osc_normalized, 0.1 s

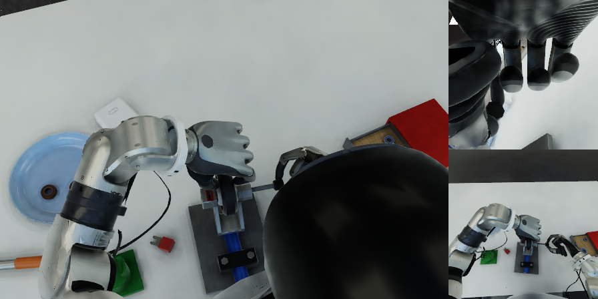R 234 -68 97, 5 93 -36, -100 6 1, 14, tips -4 -76 133, -5 -104 131, 5 -76 88, 19 -80 85, 30 -85 75. L 238 15 140, -1 1 -100, -5 -100 -1, 19, tips -1 79 133, -3 112 133, 7 79 84, 22 81 85, 36 82 77. Camera -32 94 714, 48 -14 -86, -27 -96 0

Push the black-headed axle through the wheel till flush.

[0.000, 0.000, 0.000, 0.000, 0.000, 0.000, 1.00, 0.000, 0.000, 0.000, 0.000, 0.000, 0.000, 0.000, 0.000, 0.000, 0.000, 0.000, 0.000, 0.000, 0.000, 0.000, 0.001, 0.001, -0.011, 0.000, 0.000, 0.000, 1.00, 0.000, 0.000, 0.000, 0.000, 0.000, 0.000, 0.000, 0.000, 0.000, 0.000, 0.000, 0.000, 0.000, 0.000, 0.000]
